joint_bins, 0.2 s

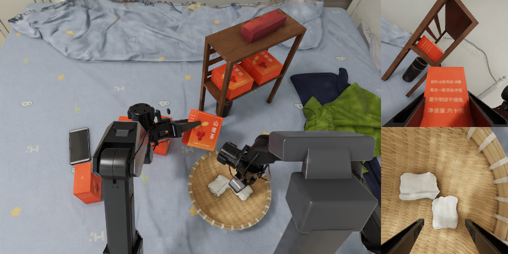R joints 53 132 -100 47 -18 15, 274 -16 67, 2 -6 -100, 60 -80 6, 62. L joints -3 113 -51 -60 -63 -23, 436 149 212, 35 -93 -14, -64 -35 69, 49. Camera 0 194 876, 53 -4 -85, -4 -100 2

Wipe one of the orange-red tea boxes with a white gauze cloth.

128 129 129 125 128 128 167 128 128 128 128 128 128 17
